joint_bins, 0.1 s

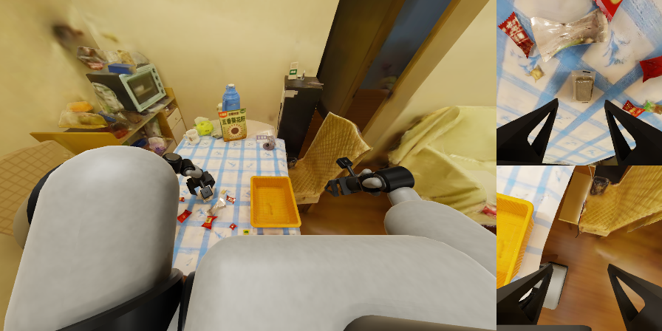R joints 24 45 29 -141 27 78 -26, 429 -331 147, 48 13 -87, 25 -97 0, 89. L joints -23 54 -33 -89 -51 -40 -65, 467 287 61, 0 0 -100, -55 83 0, 74. Torso joints 657. Base. Camera 66 61 661, 69 0 -72, 0 -100 0

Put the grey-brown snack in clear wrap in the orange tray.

128 128 128 128 128 128 128 253 128 128 128 128 128 128 129 213 128 128 128 128
